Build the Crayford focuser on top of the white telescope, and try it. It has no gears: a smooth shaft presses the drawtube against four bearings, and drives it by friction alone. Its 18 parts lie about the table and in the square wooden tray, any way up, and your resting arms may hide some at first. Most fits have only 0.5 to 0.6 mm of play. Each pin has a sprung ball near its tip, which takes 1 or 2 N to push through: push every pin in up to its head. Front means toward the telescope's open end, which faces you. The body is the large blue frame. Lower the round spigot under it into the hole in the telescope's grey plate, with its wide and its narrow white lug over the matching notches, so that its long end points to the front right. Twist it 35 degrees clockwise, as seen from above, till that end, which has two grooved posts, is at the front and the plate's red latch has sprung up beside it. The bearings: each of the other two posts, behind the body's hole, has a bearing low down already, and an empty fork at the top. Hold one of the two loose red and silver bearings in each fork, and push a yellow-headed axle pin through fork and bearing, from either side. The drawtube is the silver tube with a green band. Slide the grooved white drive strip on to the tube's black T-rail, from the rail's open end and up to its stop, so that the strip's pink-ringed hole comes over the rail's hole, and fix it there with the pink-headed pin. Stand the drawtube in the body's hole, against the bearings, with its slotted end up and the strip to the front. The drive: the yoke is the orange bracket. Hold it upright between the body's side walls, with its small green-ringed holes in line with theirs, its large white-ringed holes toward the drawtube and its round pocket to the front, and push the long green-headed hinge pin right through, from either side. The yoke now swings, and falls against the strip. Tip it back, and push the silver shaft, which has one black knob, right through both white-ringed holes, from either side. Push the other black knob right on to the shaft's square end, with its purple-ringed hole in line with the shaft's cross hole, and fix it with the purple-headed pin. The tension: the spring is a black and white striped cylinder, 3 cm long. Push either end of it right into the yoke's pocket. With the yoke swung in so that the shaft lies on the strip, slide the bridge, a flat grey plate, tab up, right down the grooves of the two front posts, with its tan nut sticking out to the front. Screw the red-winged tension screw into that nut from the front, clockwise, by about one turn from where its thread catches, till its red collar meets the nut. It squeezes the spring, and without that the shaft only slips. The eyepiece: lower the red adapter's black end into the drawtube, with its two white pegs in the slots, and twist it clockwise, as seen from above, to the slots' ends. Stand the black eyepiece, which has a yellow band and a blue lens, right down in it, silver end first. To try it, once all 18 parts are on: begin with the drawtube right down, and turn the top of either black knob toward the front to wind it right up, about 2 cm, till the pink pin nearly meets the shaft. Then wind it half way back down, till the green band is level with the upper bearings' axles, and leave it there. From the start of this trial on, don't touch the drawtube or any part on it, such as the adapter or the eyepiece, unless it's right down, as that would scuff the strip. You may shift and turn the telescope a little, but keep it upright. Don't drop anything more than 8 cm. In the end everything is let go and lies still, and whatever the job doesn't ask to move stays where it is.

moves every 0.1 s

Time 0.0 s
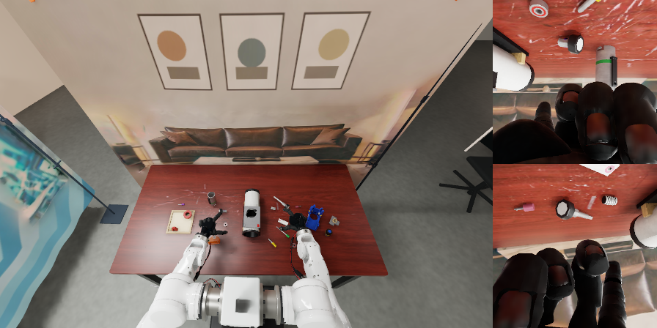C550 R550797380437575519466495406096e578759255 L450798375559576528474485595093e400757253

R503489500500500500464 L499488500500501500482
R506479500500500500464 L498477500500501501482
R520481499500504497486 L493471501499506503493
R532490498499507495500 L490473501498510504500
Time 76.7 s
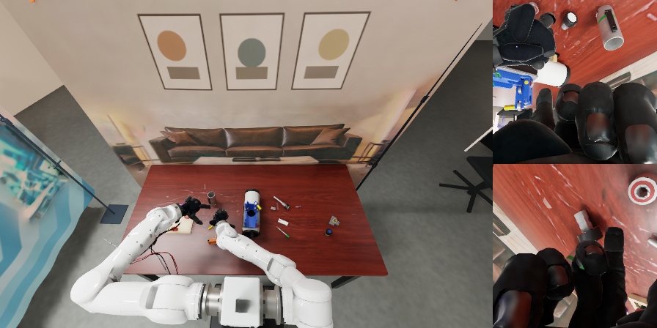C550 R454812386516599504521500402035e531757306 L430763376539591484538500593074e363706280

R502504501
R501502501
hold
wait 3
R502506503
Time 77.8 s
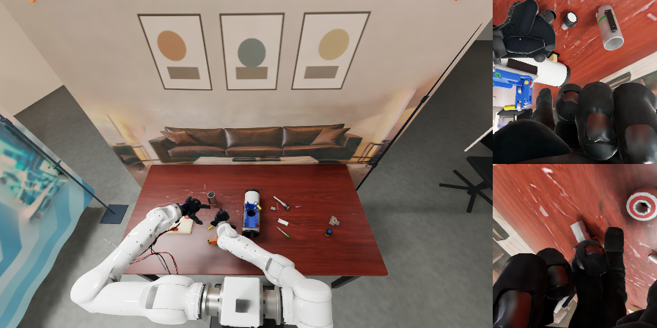C550 R455817388517598504520501402035e530757306 L430763376539591484538500593074e363706280

R503507500
R503508500
R503508499
R502508499
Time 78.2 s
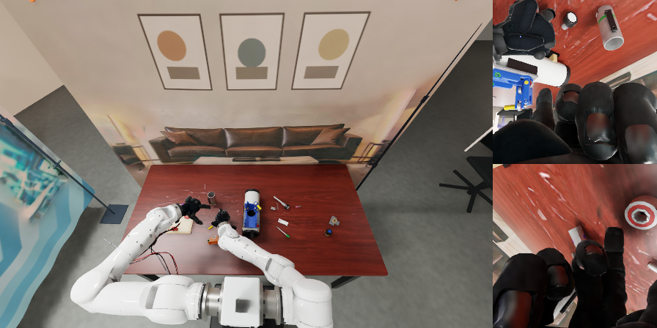C550 R456819388517598505520501402035e530757306 L430763376539591484538500593074e363706280

R502509499
R502506499
R502503499
hold
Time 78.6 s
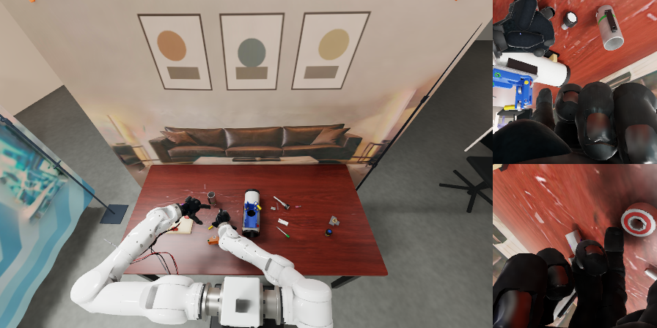C550 R457821388517598505520501402035e529757306 L430763376539591484538500593074e363706280

hold
R501502499499500500490
R500503499499501500490
R500502500
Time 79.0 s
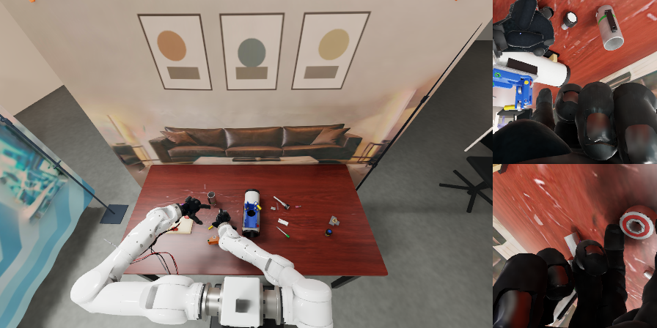C550 R457821388517599504519500402028e529757306 L430763376539591484538500593074e363706280

hold
hold
hold
R500500500500500500489
R500500500500500500489
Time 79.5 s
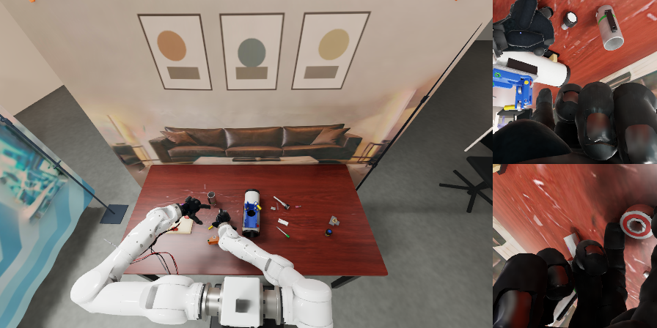C550 R457822388517599503519500402023e529757306 L430763376539591484538500593074e363706280

hold
hold
hold
R500500500500500500506
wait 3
R500490500
R501480501
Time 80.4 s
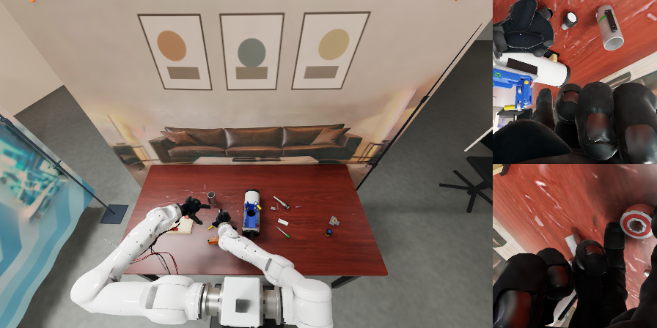C550 R457820387517599503519499402023e530757306 L430763376539591484538500593074e363706280

R500470502498499503500
R501466503495499506500
R503462504492499510500
R504460504489499512500
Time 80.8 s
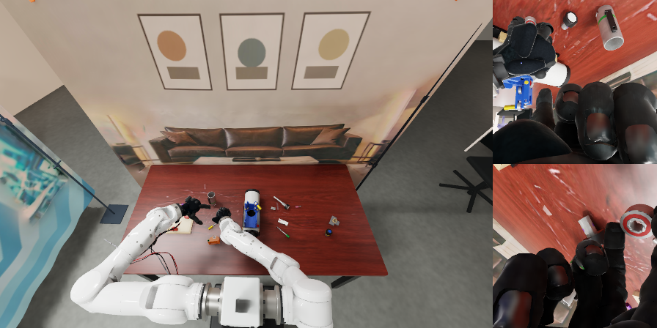C550 R457809387509599495521493402023e535757307 L430763376539591484538500593074e363706280

R505459505488499513500
R505458506489499514500
R506459506489500513500
R507461506488500513500
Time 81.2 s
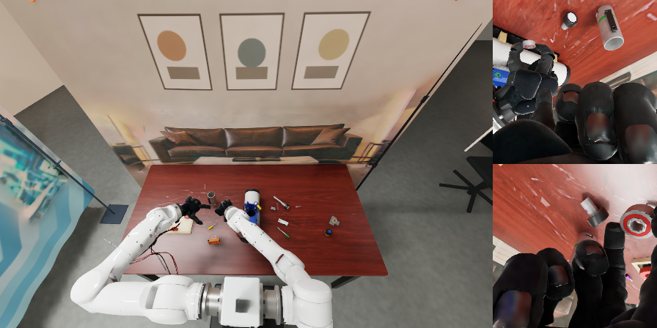C550 R459792387489596474525478406023e540756310 L430763376539591484538500593074e363706280

R507461506488500513500
R509461506488500513500
R509461506488499513500
R510462507488499513500
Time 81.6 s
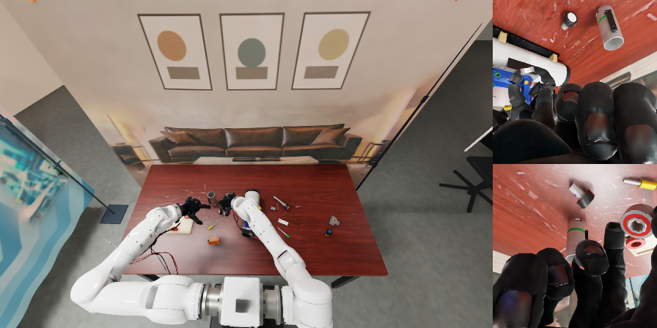C550 R461778388472586457532466412023e541754313 L430763376539591484538500593074e363706280

R511463508488500513500
R511464508488500513500
R513465508487500513500
R515466508487500513500
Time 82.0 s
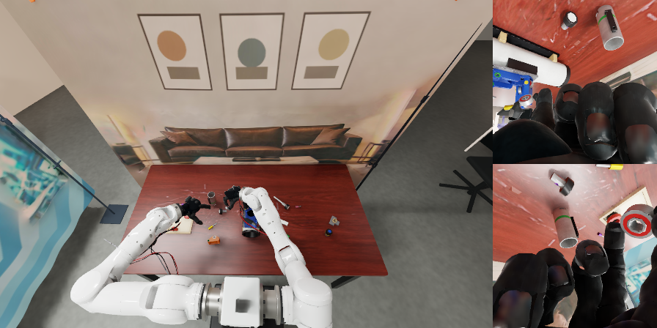C550 R466764390457569442541457419023e541751317 L430763376539591484538500593074e363706280

R518468510488500513500
R520470510488500512500e508487514
R526476512487500512500e511487514
R531481515487500512500
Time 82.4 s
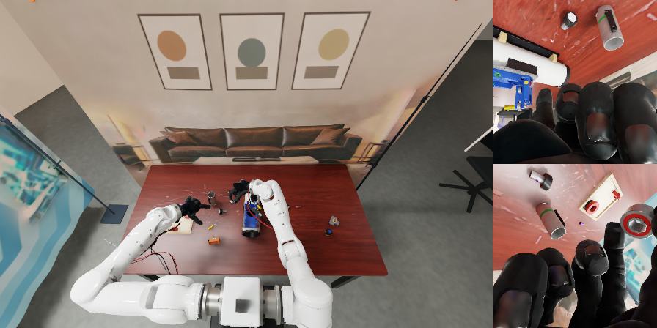C550 R474753393447548430551452428023e544746321 L430763376539591484538500593074e363706280

R534489516487500512500
R532494515488500512500
R522499511492500507500
R518501509494500506500
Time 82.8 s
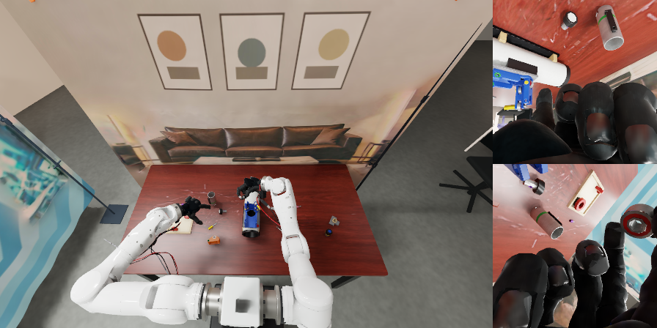C550 R484751397442530424558450436023e547742325 L430763376539591484538500593074e363706280

R517500507494500506500
R518503508494500505500
R514502506495500504500
R509503504497500503500
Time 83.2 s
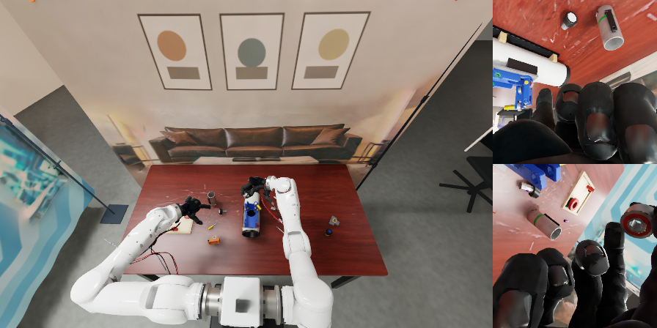C550 R490752399440520422562450440023e548739327 L430763376539591484538500593074e363706280

R506506503498500502500
R504507502
R504506502499500501500
R504505502499500502500
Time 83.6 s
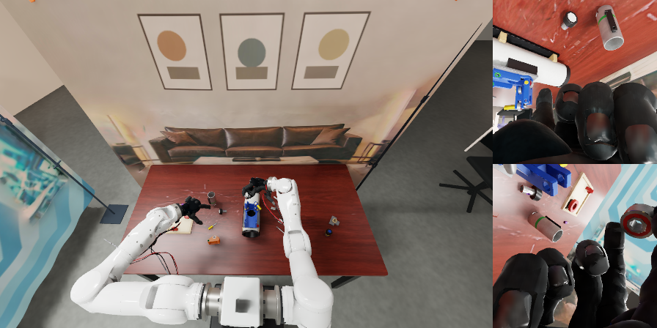C550 R491754399440517421564450441023e548738328 L430763376539591484538500593074e363706280

R504506502
R503504502
R502501502
hold
